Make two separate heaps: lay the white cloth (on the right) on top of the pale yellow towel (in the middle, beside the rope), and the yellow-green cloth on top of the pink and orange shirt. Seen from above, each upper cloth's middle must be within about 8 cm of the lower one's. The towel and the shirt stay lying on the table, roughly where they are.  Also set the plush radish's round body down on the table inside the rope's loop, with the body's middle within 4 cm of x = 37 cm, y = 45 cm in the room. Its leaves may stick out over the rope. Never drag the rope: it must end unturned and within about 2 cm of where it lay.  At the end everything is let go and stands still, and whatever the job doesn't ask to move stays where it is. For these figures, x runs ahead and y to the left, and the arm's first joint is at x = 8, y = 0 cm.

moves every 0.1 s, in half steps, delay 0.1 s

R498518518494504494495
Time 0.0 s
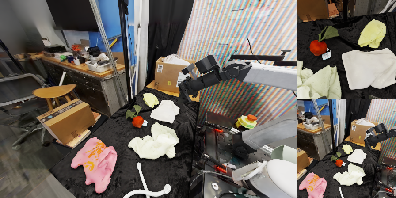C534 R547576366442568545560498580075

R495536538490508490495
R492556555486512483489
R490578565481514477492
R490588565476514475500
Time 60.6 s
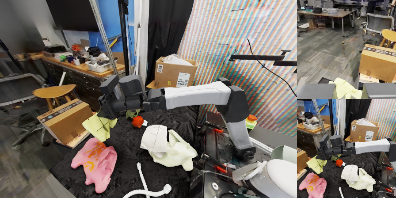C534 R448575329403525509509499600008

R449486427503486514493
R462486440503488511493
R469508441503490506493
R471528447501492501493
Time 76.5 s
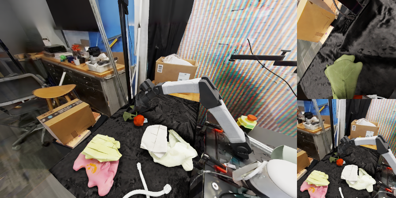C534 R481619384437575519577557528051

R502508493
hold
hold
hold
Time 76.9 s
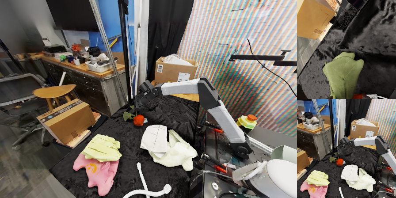C534 R481620383438576517577556530051

hold
hold
hold
hold
R500498503
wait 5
R501498501500502500460
R501498501500502500460
R501500501500502500462
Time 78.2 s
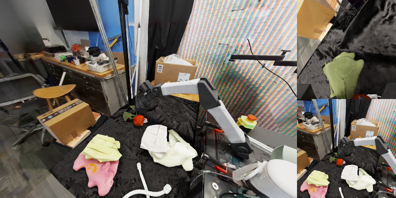C534 R481620383438576517577556531028

R501500501500502500483
R501500501500502500485
R501500501500502500485
R500500500500500500485
R503476500
R504454499
R507418493
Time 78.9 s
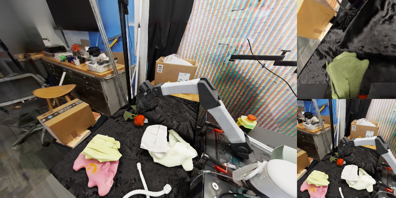C534 R481620383438577517577556530016

R506386489
R508362476503498506490
R512344461501498507490
R517338440503496509490
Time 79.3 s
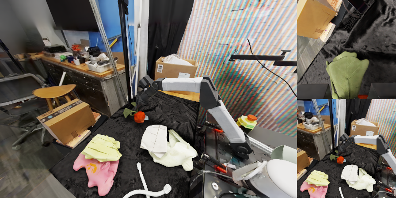C534 R482611382439578516578555530016

R511364445503496509490
R510366438503496511490
R508386445503498511490
R512398449503498509490
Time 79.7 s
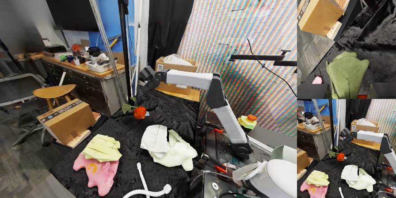C534 R483596375437576515576556533016

R511416465503500509490
R508430476503502509490
R506440486503502509490
R506444492503502509490
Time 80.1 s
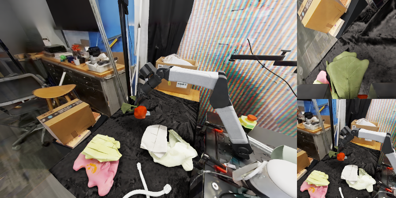C534 R484591371437577513576556533015

R503444492503502509490
R502442493504502510490
R500444494504502510490
R500456494505500509490
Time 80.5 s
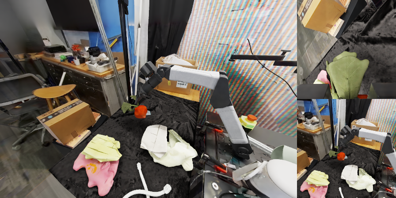C534 R484588370437576514576557532015

R499474496503500506490
hold
R497516500
R497520503
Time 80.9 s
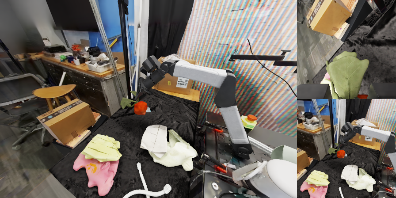C534 R484581369433573516573559534015

R497520503
R497520503
R497518503
R497518503
R497518503
R497518503
R497518503
R497518503
R497516503
R497514503
R499510501
hold
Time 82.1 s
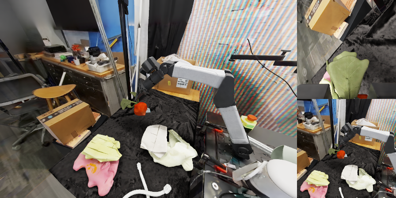C534 R484583369434574515574559533015

hold
hold
hold
hold
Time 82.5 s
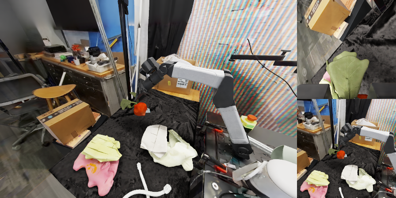C534 R484584370434574515574559533015

hold
R500500475500496500490
R498500449500490500490
R496496421500484500490
R493472404503480506490
R492446399507480513490
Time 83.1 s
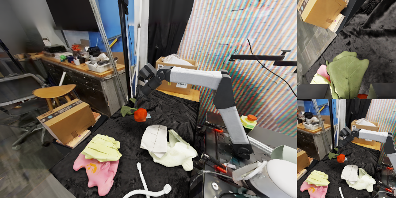C534 R484591365438578511576556534015

R493428404508480517490
R493422409510482519490
R492428414508482517490
R497440439505486514490
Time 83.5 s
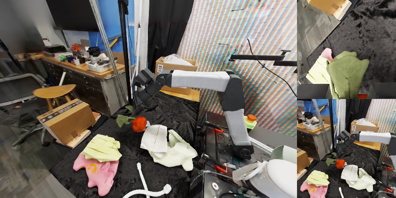C534 R482592348438578504572555542015

R500450439504486513490
R501454432504486510490
R503452417504482510490
R500444428504484513490
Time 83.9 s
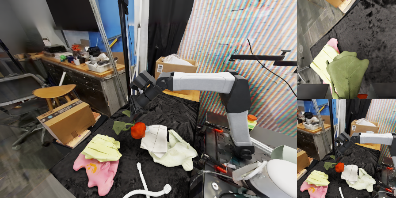C534 R481592336437577499567556548015

R501442426504484513490
R501444429503484514490
R502446421503482514490
R503446436503486511490
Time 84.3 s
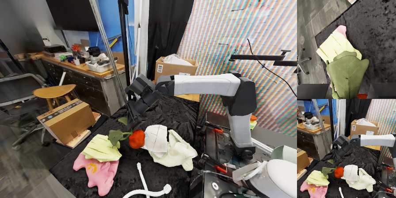C534 R480592324437577493562556554015

R501446429503484511490
R501446426501484513490
R500446417501482513490
R500446434501486513490
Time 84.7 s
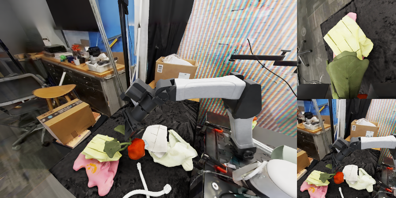C534 R480592312438577488557556560015

R497448431501486513490
R494448431501486513490
R490448421501484513490
R489448436500486514490
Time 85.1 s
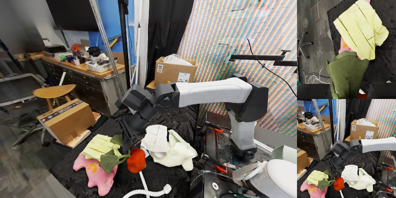C534 R480591300439577482552556565015

R487456432500486511490
R489472430498486507490
R487480421499484504490
R493486435499488501490
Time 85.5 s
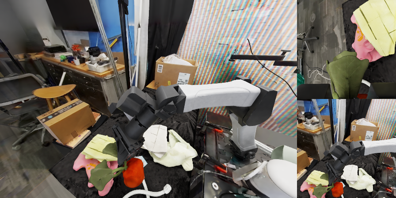C534 R479587288437574477543559569015

R496504435500488500490
R498518438500488497490
R496524435500488497490
R491542442500490497490
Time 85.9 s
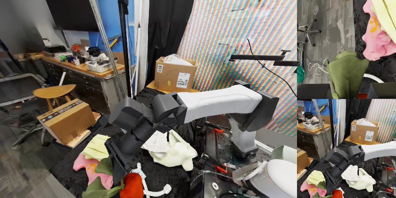C534 R479591278439574472538558572015

R490552452500492500490
R486550469
R488566484501498501490
R489578491
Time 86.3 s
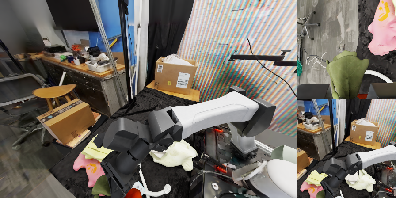C534 R479599270442576470536557574015

R490578493501500499490
R490570493
R490554493
R489538491
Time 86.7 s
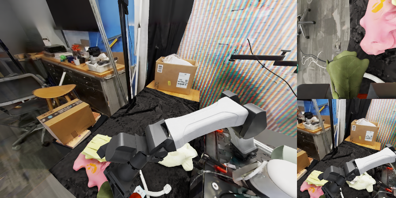C534 R479612270444578470538555574015

R490530493
R490522493
R493522493
R496522493
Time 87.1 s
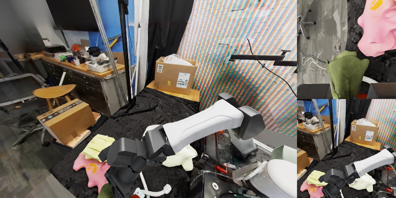C534 R478616270443577470537556574015

R497526494
R500528494
R500530494
R500524494
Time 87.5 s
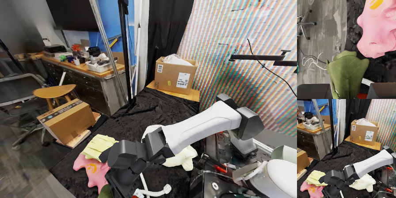C534 R478618270442576470536556574015

R500516494
R500510494
R500510494
R501510496
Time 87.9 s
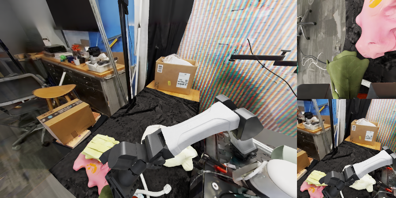C534 R478620270442576470536557574015

R501510496
R501510496
R503508497
R501506499
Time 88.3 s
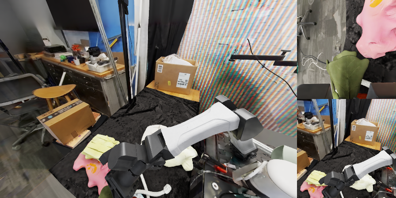C534 R477620269442576470536557574014

R501506499
R503504500
R503504500
R503504500
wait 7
R503502500501500499540
R503502500501500499540
R503502500501500499536
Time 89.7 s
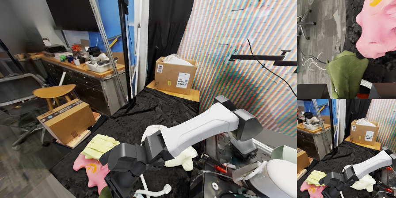C534 R477621269442576470536556574029

R500496503501500499515
R499492504
R499490504
R496490504
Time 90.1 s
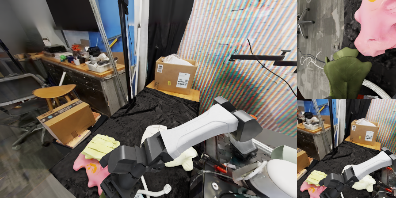C534 R478622269444577470537555575056

R496488504
R494488503
R494488503
R494488503
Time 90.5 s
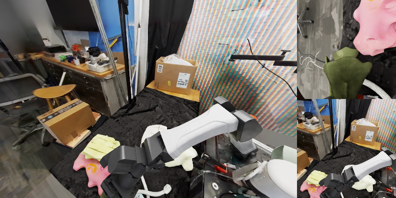C534 R479622269444578471537555575056

R493488501
R493490501
R493490501
R494492500
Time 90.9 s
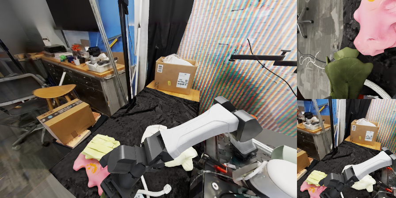C534 R479622269444578471537555575056

R496494499
R496494499
R497496500
R497496500
hold
R497496500
R497496500
R499496499
R499496499
hold
R497496500
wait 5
R511482506
R522466512
R539440518501498501500
R555416525503496500500
R560386528510492493500
R562374529516488488500
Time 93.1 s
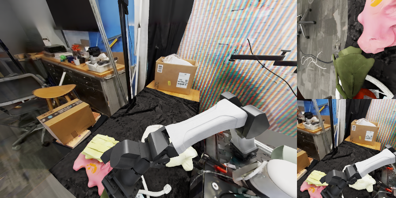C534 R481614270442576470535556576056

R575388552527484479500
R592404572536482474500
R607446594537484470494
R610478605537486467494
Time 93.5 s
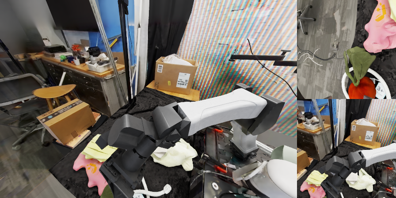C534 R485595274445579473529548583053

R607500605535486467500
R600504601532486469500
R594498595529486472500
R592492592527486476500
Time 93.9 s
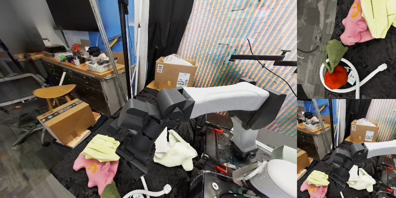C534 R495594288456588483528531591050

R594490592526486475493
R596494591523486472493
R596500591523486469500
R597504590522488468500
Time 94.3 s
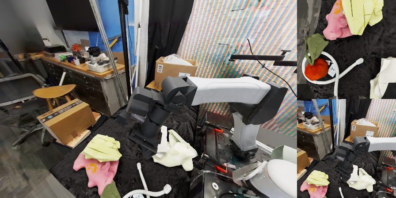C534 R503592301462592491525520595042

R599502588519488468500
R599498585518488466500
R596496580515488469493
R589496570512490472493
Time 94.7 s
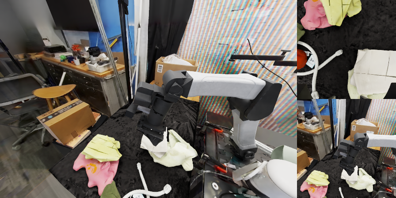C534 R511592314473596497522509597040

R581494558510490476500
R574492545507492479500
R566494537506494480500
R556496524503496483500
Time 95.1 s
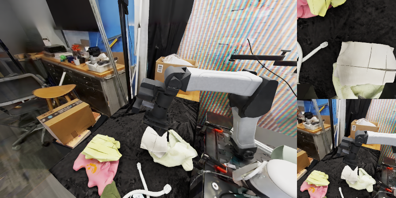C534 R517592323479598501519503598036

R553496521503496486500
R551496518503496486500
R552494519502498487500
R549494519503498489500
